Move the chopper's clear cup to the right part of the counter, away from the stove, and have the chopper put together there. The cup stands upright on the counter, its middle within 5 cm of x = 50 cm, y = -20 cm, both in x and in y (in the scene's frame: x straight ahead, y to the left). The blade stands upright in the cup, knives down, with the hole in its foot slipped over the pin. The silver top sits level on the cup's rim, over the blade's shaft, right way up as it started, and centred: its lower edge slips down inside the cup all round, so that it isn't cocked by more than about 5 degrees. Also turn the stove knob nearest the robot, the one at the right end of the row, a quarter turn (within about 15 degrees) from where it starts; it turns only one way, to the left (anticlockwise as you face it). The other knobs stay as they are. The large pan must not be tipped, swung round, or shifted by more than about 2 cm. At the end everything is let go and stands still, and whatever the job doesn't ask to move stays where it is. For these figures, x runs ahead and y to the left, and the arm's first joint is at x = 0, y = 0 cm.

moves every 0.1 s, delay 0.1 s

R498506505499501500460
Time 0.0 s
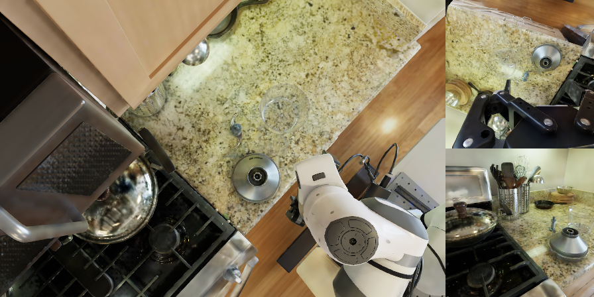C583 R549748264499596530451526417087e661693199

R496513511499503500460
R491526522497505499460
R486537534496508499469
R482546544495510499478
R480552550494512499487
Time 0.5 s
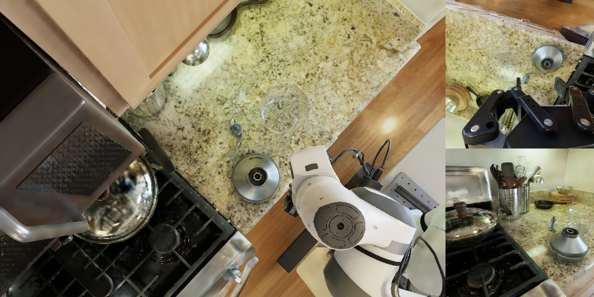C583 R547755268502596526448524418053e656691202

R479554552494512498500
R479554552495512498500
R478553552495512498500
R477551551495512498500
R476551551495512498500
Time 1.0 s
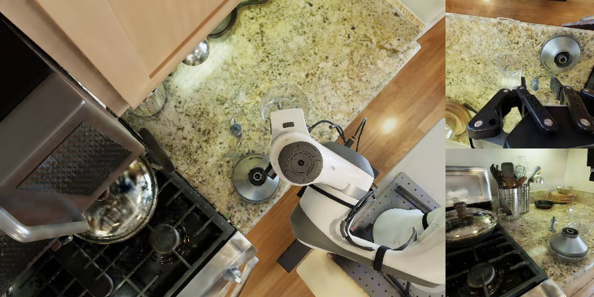C583 R542776285507598517438518424044e639684214

R476552551495512498500
R479554544496510499500
R483555537497508499500
R488545526499505500500
R492535518
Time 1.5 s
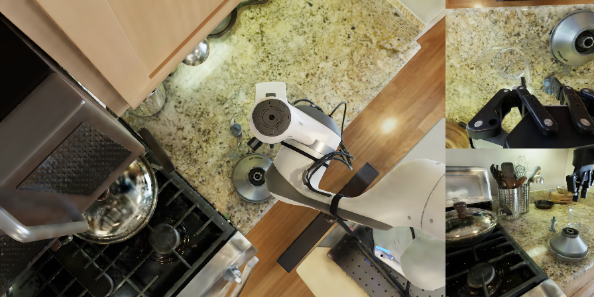C583 R537794298511599510430515430044e623682231

R494518512
R496505510
R497497509503501501500
R498495509503501501500
R499496508
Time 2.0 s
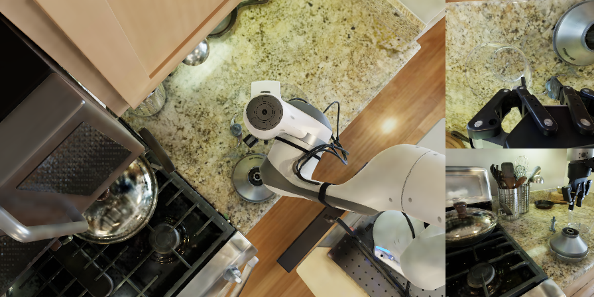C583 R536804301512599508429514431044e617683238

R499496508
R500497506
R500498504
R500499502
hold
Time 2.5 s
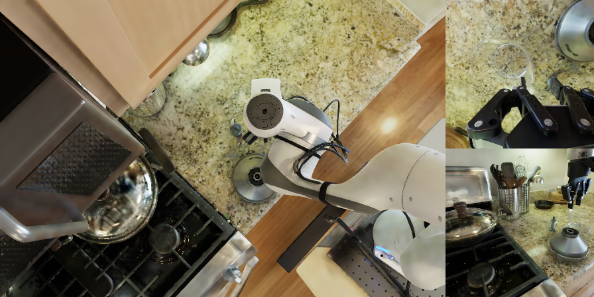C583 R535803303511599510428515432044e617683238

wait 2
R502510500
R503521501
R504530502
R504535501
R504534501
R503531501
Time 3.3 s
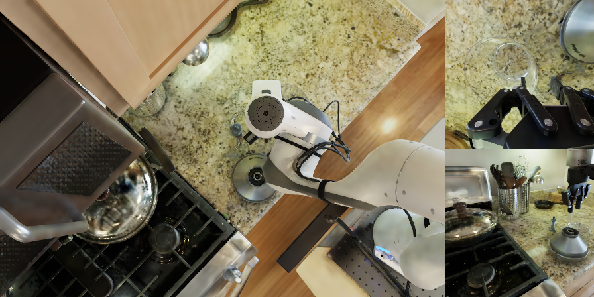C583 R536809304511599511428515432044e615684240

R502522500
R502514500
R502507499
R502504500
R502503500
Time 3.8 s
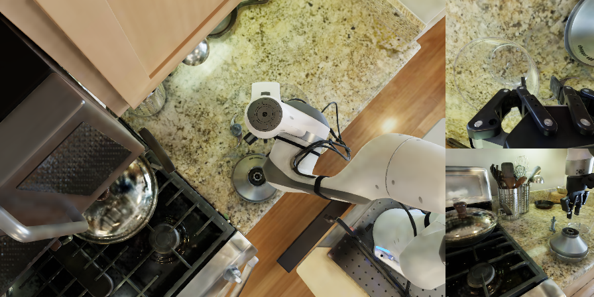C583 R536815304511599510428515432044e613685244

R502503500
R502503499
R502503500
R502503500
R501502500
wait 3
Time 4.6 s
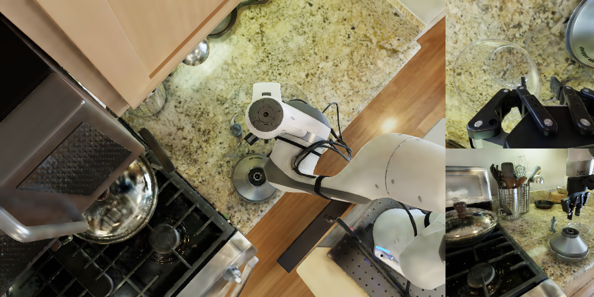C583 R537816304511599510428515432044e613685244

hold
R499500500500500500460
R499500500500500500460
R499500500500500500460
R499500500500500500468
R499500500500500500477
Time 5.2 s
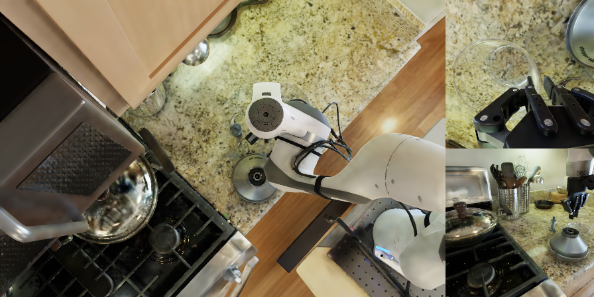C583 R537816304511599510428515432024e613685244

R499500500500500500486
R499499500500500500495
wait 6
R501488502
R503477504
R517471519
R532467532
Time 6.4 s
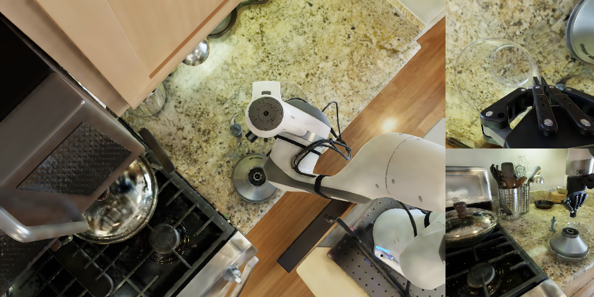C583 R536815306510599511428515433005e613685244

R547473544
R555480550
R558488552497499499496
R558493551497499499496
R555494550497498499496
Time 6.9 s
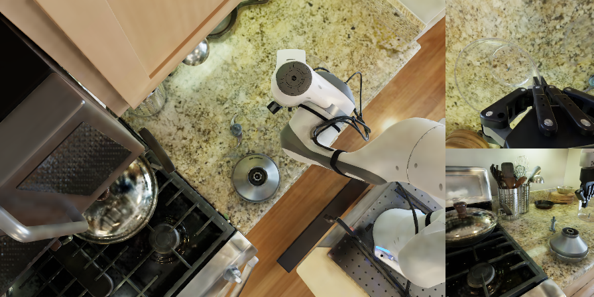C583 R552809324511599512427516434005e618684244

R551494551
R542500546
R534506540
R519517526
R507524515
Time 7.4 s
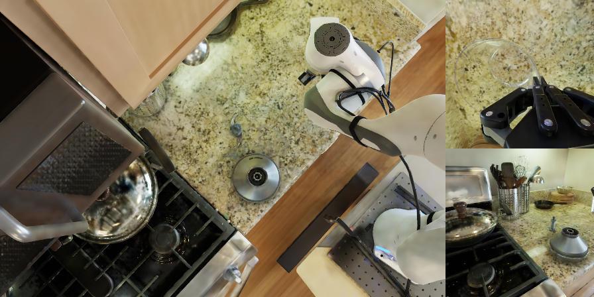C583 R571809341512599510427516434005e620684248

R500523507
R499518504
R500509504
R501502504
R502500503
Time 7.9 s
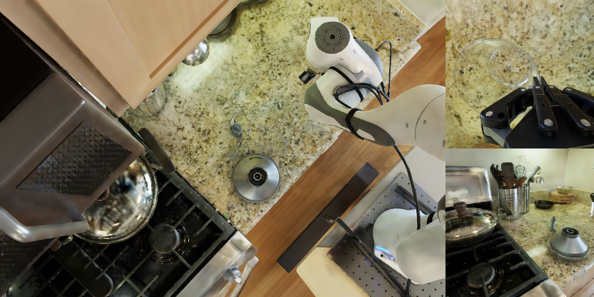C583 R572816343512599509427515433005e618686254

R502500503
R502500503
R502500502
hold
hold
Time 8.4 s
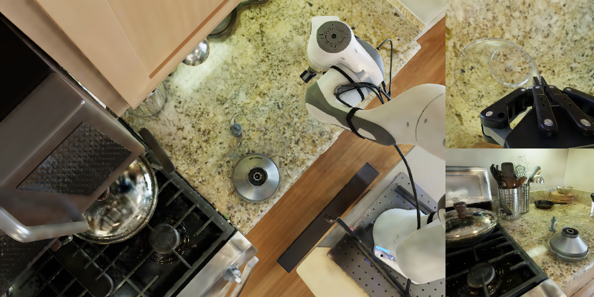C583 R573816344512599510428515432005e618686254

hold
hold
hold
R499500499500500501537
R499500499500501501537
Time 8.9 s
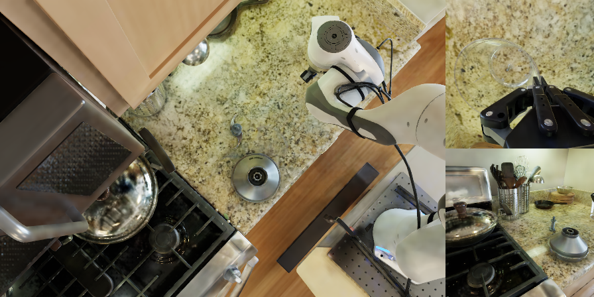C583 R573816344512599510428515432006e618686254

R499500499500501500534
R500500499500501500526
R499489498500501500517
R498479497500501500509
R492460492
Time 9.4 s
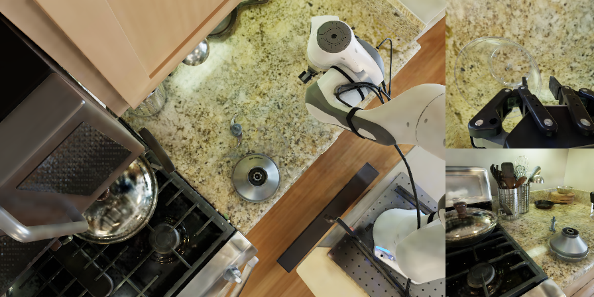C583 R572815344511599510429515432041e618686253

R488444485
R472450471497501501500
R458461458496501503500
R448479449495501503500
R443491445494502503500
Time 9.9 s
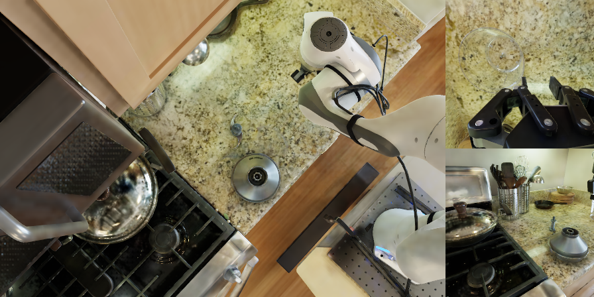C583 R563802340509599511429514431042e620684246

R443497446494503502500
R443498448494503502500
R442498451494503502500
R441499452493503503500
R441500452493503502500
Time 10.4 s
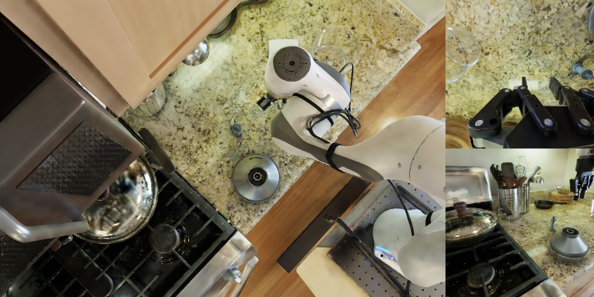C583 R540800321504600508429508430042e617684243

R440501453493503502500
R446511457494503501500
R451520461494503501500
R467527473495503500500
R479529484496503500500
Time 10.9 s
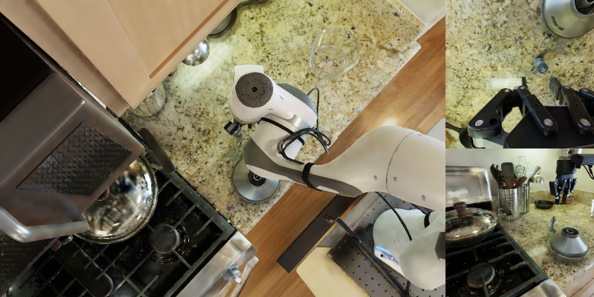C583 R520803306501600503429503429042e611686246

R488521493497503500500
R493512498498503500500
R494503499499503500500
R496499499
R497498498
